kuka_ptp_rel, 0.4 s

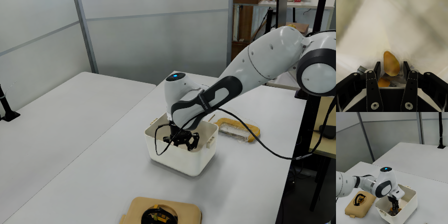R joints 2 19 -2 -114 0 132 51, 601 4 21, -2 0 -100, -78 -62 2, 48. Camera 138 710 787, 49 -67 -55, -83 -55 -7

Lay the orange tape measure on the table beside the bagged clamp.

GRIP(47.9)
